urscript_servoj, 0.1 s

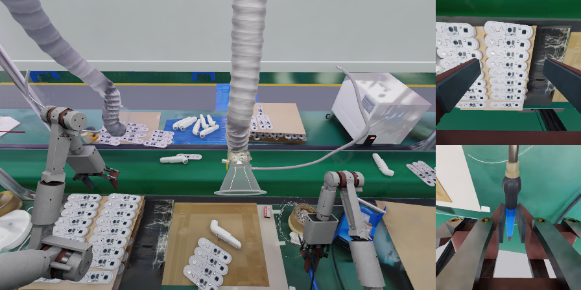R joints 114 -84 -91 -89 12 139 -1, 321 -298 49, -46 6 -89, 7 -99 -11, 15. L joints -115 -86 102 -113 -13 135 -19, 529 404 195, 1 -2 -100, 1 -100 2, 78. Torso joints 644. Base. Camera 112 1 812, 72 1 -70, 1 -100 0
servoj([1.9849, -1.4740, -1.5943, -1.5462, 0.2174, 2.4307, -0.0117]) # right
rq_move(207) # right
servoj([-2.0006, -1.5022, 1.7730, -1.9727, -0.2256, 2.3542, -0.3267]) # left
rq_move(0) # left
set_torso([0.644])
set_base([0.000, 0.000, 0.0000])

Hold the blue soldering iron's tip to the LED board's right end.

servoj([2.0227, -1.4765, -1.5926, -1.5348, 0.2174, 2.4554, -0.0113]) # right
rq_move(255) # right
set_base([0.000, 0.000, 0.0005])
